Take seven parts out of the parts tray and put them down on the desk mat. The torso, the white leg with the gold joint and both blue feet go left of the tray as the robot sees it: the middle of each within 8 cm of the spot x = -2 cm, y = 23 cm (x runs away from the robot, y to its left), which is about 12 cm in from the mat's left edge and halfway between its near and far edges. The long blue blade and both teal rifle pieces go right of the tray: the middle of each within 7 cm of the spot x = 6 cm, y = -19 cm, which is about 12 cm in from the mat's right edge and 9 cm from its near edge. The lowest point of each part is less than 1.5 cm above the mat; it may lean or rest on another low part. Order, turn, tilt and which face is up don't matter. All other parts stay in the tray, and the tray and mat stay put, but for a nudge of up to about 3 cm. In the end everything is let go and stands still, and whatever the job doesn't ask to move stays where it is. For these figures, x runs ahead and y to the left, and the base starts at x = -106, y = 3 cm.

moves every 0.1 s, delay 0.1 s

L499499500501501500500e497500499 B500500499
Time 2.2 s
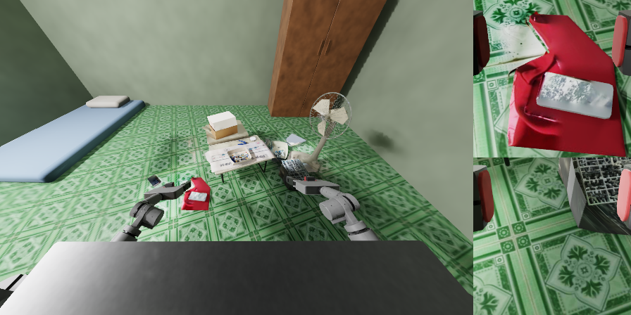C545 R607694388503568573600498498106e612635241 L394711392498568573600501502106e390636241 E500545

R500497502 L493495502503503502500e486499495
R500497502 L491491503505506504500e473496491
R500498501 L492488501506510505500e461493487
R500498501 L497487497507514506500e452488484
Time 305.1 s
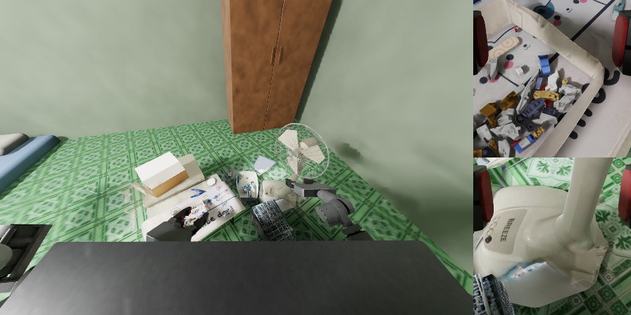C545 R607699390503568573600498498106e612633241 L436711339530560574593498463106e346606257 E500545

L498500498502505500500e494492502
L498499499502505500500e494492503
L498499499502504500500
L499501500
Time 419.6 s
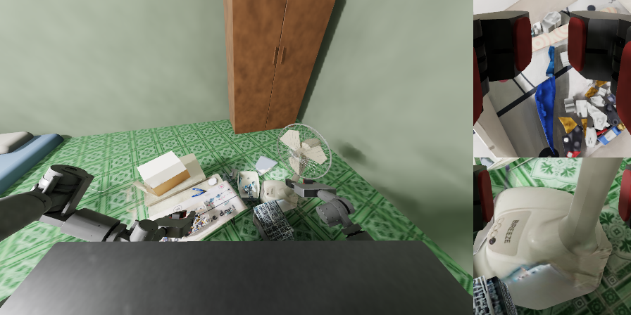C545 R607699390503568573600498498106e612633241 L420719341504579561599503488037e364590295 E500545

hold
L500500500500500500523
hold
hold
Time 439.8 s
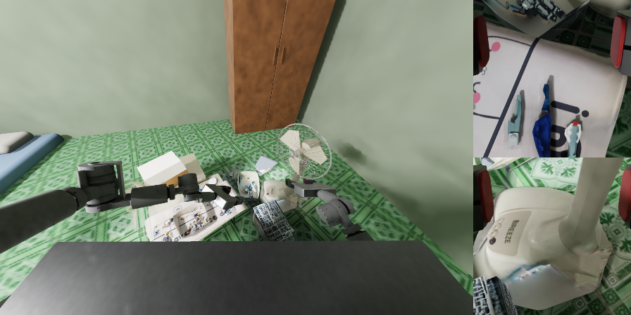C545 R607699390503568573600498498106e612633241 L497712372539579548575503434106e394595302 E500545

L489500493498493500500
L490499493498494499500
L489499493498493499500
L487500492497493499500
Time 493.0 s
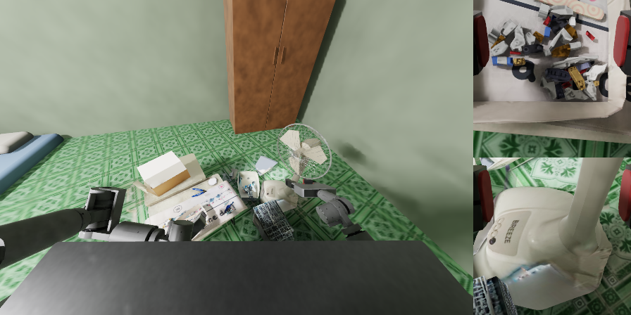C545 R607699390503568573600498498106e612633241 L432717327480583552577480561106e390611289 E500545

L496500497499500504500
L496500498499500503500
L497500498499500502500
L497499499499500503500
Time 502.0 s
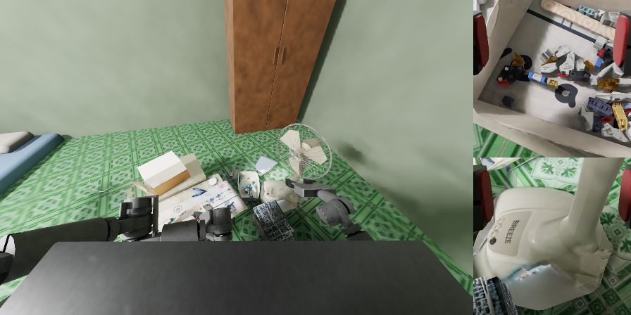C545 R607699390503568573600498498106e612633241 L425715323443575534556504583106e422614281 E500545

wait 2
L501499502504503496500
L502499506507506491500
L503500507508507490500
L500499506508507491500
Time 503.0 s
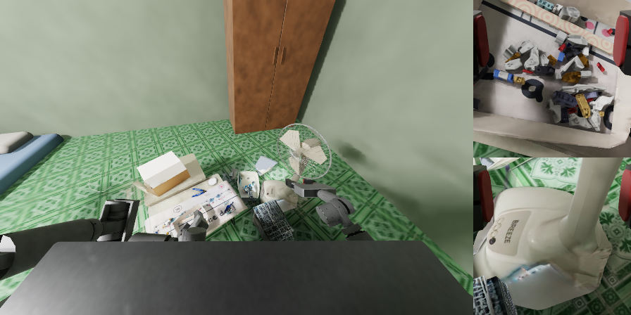C545 R607699390503568573600498498106e612633241 L427715327468576556566475571106e398618281 E500545

L502500506510506491500e469503489
L503499506510506490500e468502488
L499503504508505491500
L498508501505504492500
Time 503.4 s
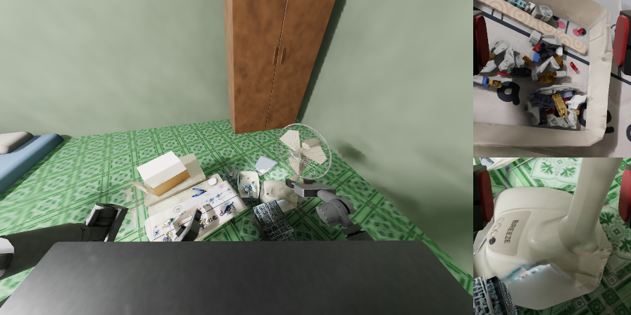C545 R607699390503568573600498498106e612633241 L428715329484570569566456560106e386619277 E500545

L498506499502502495500
L498506500
L500507500
L501506500
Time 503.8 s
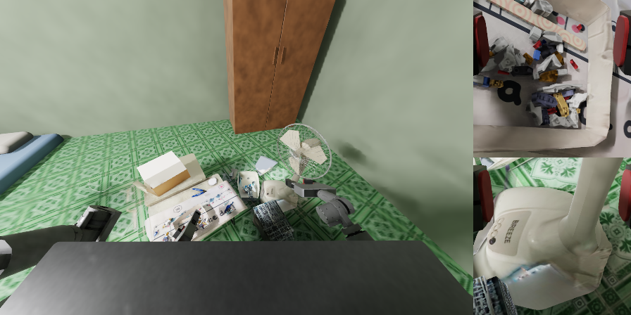C545 R607699390503568573600498498106e612633241 L427718329490569572565451557106e379618275 E500545

L500504500
L500504500
L501503499
L501502499
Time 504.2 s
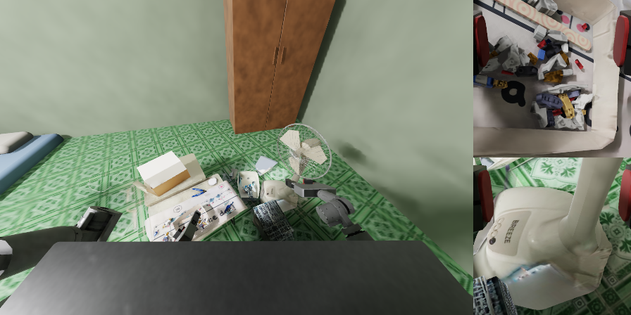C545 R607699390503568573600498498106e612633241 L426720329489569571565451557106e379619275 E500545

L502501498
L502501496499501499500
L502501497
L502501497498501498500
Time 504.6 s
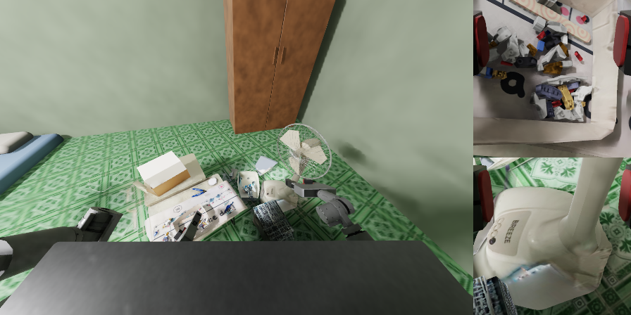C545 R607699390503568573600498498106e612633241 L429720328491570571565450557106e379619275 E500545

L502500497497502498500
L502500497497502498500
hold
L501500498499501498500
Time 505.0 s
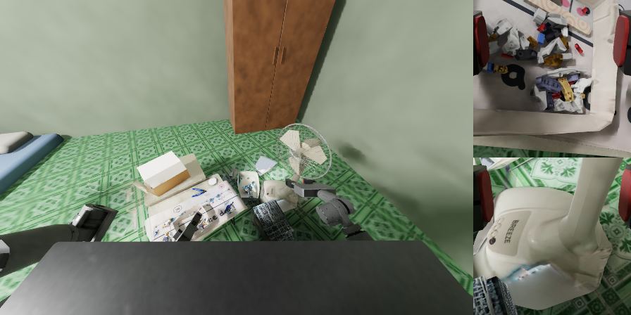C545 R607699390503568573600498498106e612633241 L429720327494572569565450557106e376617276 E500545

L502501497498502498500
L502501498497502498500
L502500498498501498500
L502500498498502498500
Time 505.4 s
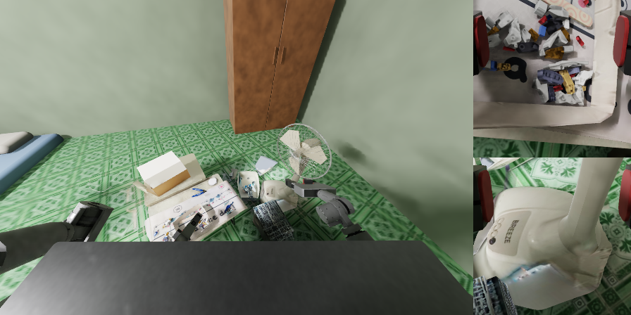C545 R607699390503568573600498498106e612633241 L430720326498574567565450557106e373614277 E500545

L502500498497502497500
L502500499497502497500
L502501499
L502500499499501499500
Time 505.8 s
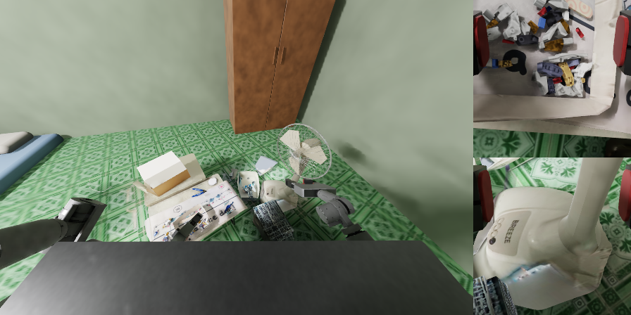C545 R607699390503568573600498498106e612633241 L431720325502577564565450557106e369611279 E500545

L503500499
L502500499499501499500
Le500496505
Le502498504
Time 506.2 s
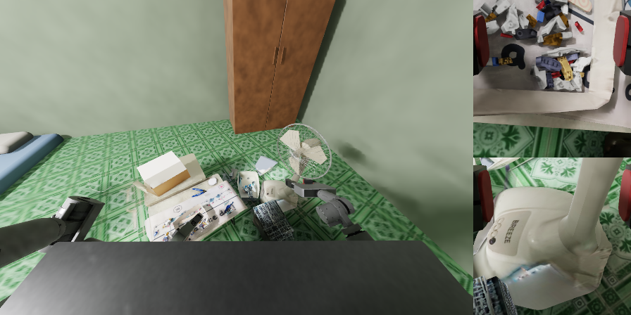C545 R607699390503568573600498498106e612633241 L432721325504578563565450557106e368610280 E500545

hold
hold
hold
L499501503500497504500
L498502506500495508500
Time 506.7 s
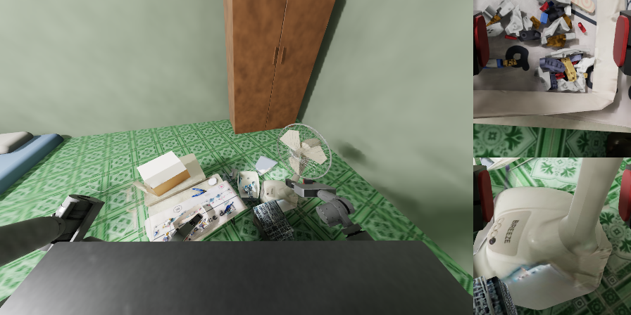C545 R607699390503568573600498498106e612633241 L431721325503578563566451558106e370610280 E500545

L500503507500494510500
L502503508501494510500
L505502508501494510500
L506502508501495509500
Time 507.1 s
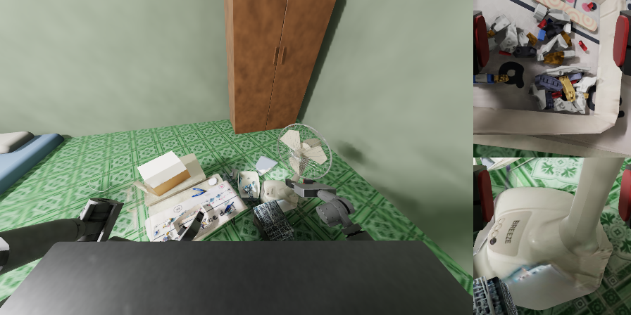C545 R607699390503568573600498498106e612633241 L431722329486576564567460563106e384616281 E500545

L506502505501497506500
L505501504502496505500
L503501505503495506500
L499501505502497504500
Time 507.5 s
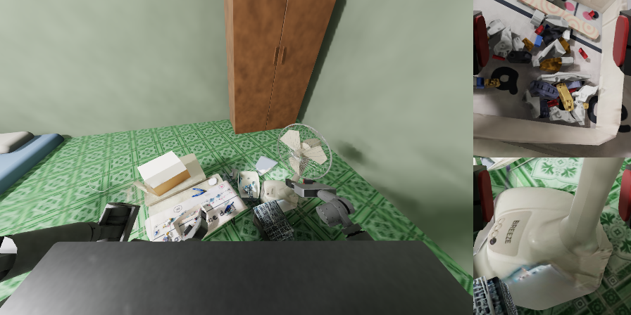C545 R607699390503568573600498498106e612633241 L432723332475573564566465566106e397620279 E500545

L497500504501499502500
L499500503
L498500503
L496500503
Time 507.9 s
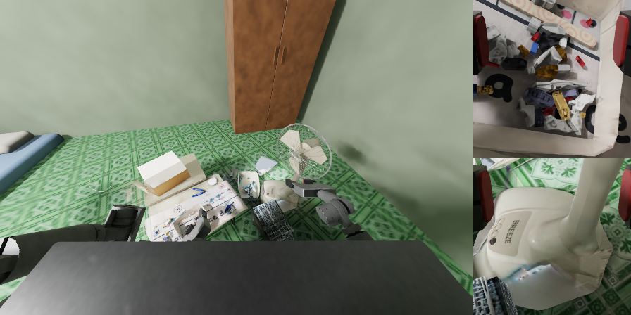C545 R607699390503568573600498498106e612633241 L432723333471571564566466567106e402621277 E500545

L496500503
L497500502
L498500502
L498500503
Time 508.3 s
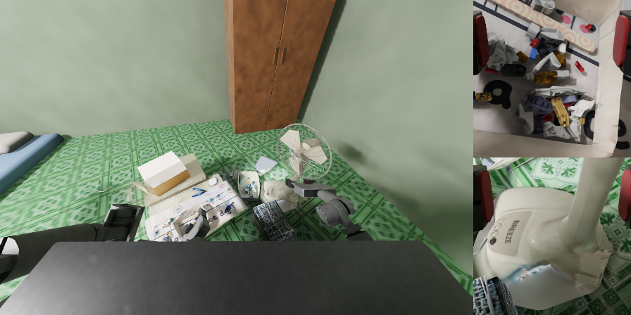C545 R607699390503568573600498498106e612633241 L431722334471570565566466567106e401620278 E500545

L498500503
L498500502
L498500502
L497500502
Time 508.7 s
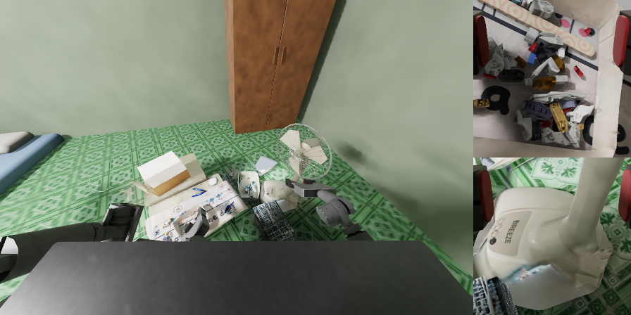C545 R607699390503568573600498498106e612633241 L430722335471570565566466567106e400620278 E500545

L497501502
L497501502
L498500502
hold
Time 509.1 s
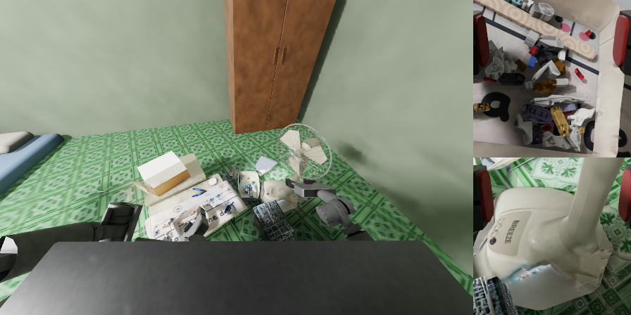C545 R607699390503568573600498498106e612633241 L429722336471570565566466567106e399620279 E500545

L498500502
L497500503
L498500501
hold
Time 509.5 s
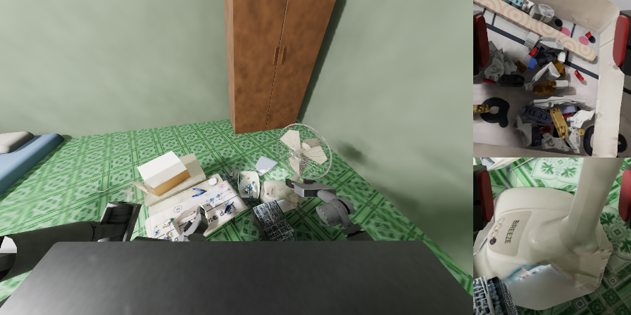C545 R607699390503568573600498498106e612633241 L428722337471570565566466567106e398619279 E500545

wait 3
L501497500
L501495500
L502491499499502500500
L501487498498503500500
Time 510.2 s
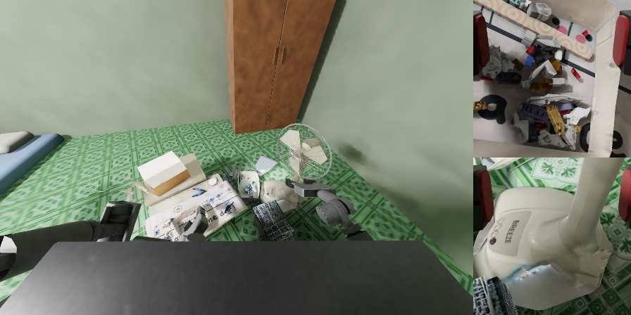C545 R607699390503568573600498498106e612633241 L429721337472571565566466566106e398619280 E500545

L500491499
L498496497497502501500
L497498493495503501500
L497498493495503501500
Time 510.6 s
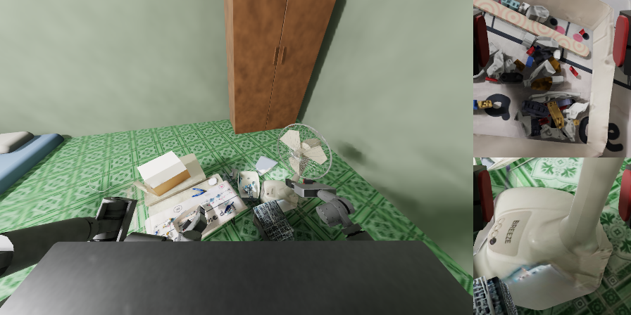C545 R607699390503568573600498498106e612633241 L429718335474573563569469565106e395617283 E500545

L497498494495503501500
L498499496497502501500
L498499496498502501500
L499499495497502501500
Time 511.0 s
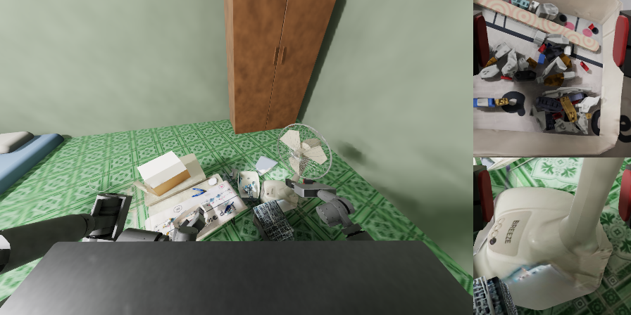C545 R607699390503568573600498498106e612633241 L428717333475577559572473564106e392615285 E500545

L498499496497502501500
L498499496497502501500
L498499496497502501500
L498499497497502501500
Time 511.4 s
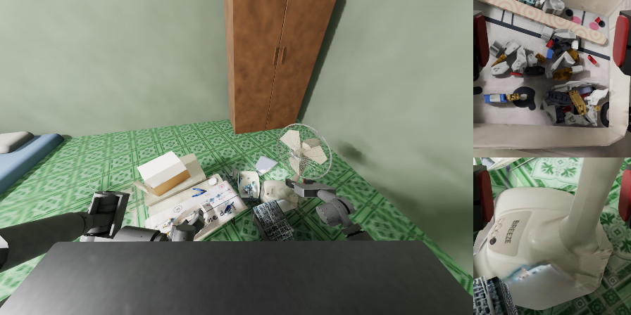C545 R607699390503568573600498498106e612633241 L427717331476579557574477563106e390613286 E500545

L499499497
L499499498
L499499498498501501500
L499499497498502501500
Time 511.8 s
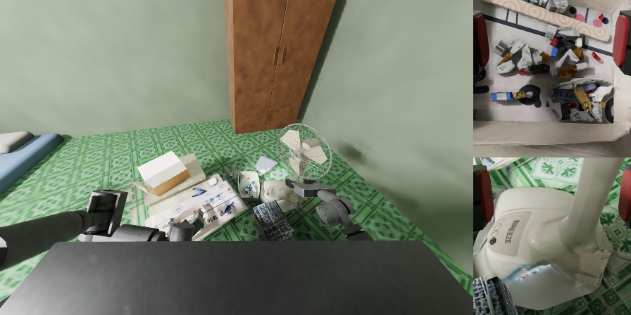C545 R607699390503568573600498498106e612633241 L427716330476580555576480562106e389612287 E500545

L499500497498502501500
L499500497498502501500
L499499497498501501500
L499499497498501501500
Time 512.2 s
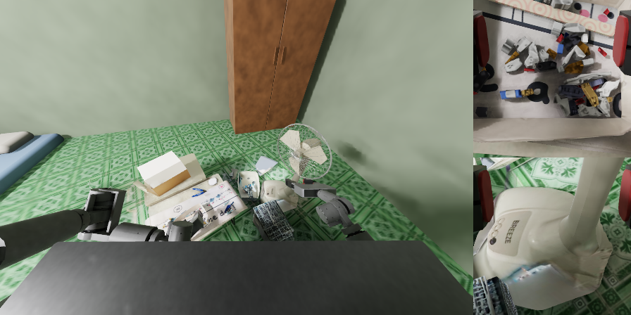C545 R607699390503568573600498498106e612633241 L426716329476581553577483561106e389611288 E500545

L499499497498502501500
L499499497498502501500
hold
hold
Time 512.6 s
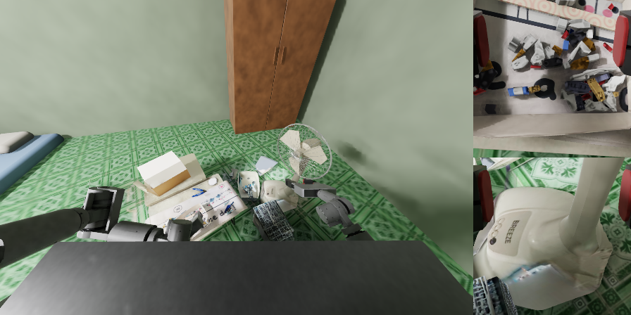C545 R607699390503568573600498498106e612633241 L426716328476582551579485560106e388611289 E500545

hold
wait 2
L503501503503496498500
L506501507507492496500
L508502508509491496500
